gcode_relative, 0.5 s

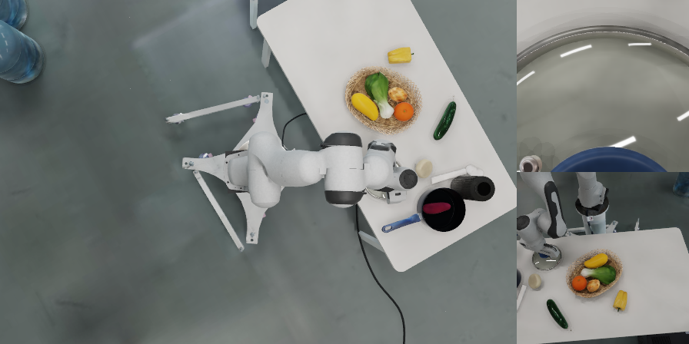R 492 -65 41, 0 0 -100, 5 -100 0, 58. Camera -52 -3 2008, 2 0 -100, 100 -7 2

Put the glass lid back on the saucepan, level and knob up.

G91 G1 X25.3 Y-16.7 Z97.6 A0.1 B-0.1 C0.2 S51.5
